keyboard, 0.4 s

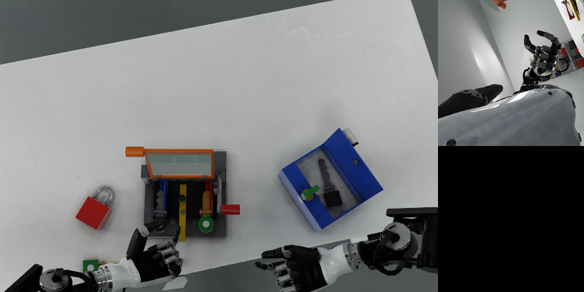R 81 1090 57, -94 -24 23, -32 84 -44, 24, tips -19 117 200, -20 167 220, -32 110 174, -53 115 167, -72 125 156. L -103 1122 126, 43 -6 90, 62 75 -25, 39, tips 30 110 190, 32 184 200, 39 126 148, 60 131 142, 81 134 135. Camera 1276, 0 97 25, 100 0 0

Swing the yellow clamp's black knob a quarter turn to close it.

R> z5 L> d10 f22 w10 k18 q17 l17 z5
